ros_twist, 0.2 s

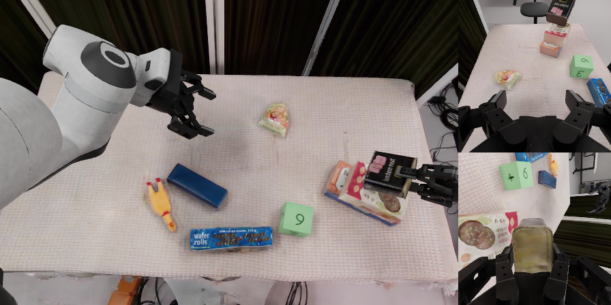R 403 -394 195, 36 77 -53, 23 48 85, 50. L 527 43 228, 1 -77 -64, -100 -1 0, 85. Camera 180 2 852, 38 -1 -93, 4 -100 2

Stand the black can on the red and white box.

right_twist: {linear: {x: 0.003, y: 0.012, z: -0.049}, angular: {x: 0.00, y: 0.00, z: 0.00}}
right_gripper: {position: 0.009}
left_twist: {linear: {x: 0.000, y: 0.000, z: 0.000}, angular: {x: 0.00, y: 0.00, z: 0.00}}
left_gripper: {position: 0.085}
